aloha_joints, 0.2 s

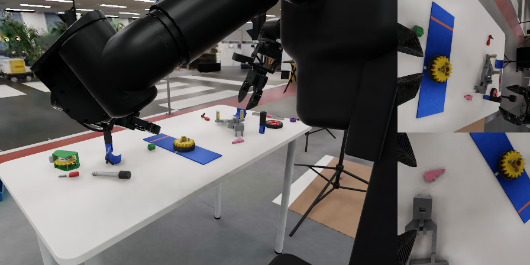R joints 57 -111 -40 -127 -83 43 -5, 381 -244 119, 27 25 -93, 80 -59 8, 95. L joints -31 57 -46 -90 34 5 -55, 448 151 114, 12 -85 -52, -99 -15 2, 29. Camera -232 644 403, 65 -68 -34, -72 -70 0
[-0.550, 0.997, -0.799, -1.576, 0.597, 0.080, -0.968, 0.31, 0.987, -1.944, -0.694, -2.214, -1.451, 0.751, -0.088, 1.00]

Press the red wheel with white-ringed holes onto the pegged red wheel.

[-0.550, 0.997, -0.799, -1.576, 0.597, 0.080, -0.968, 0.32, 0.942, -1.902, -0.669, -2.205, -1.367, 0.788, 0.005, 1.00]
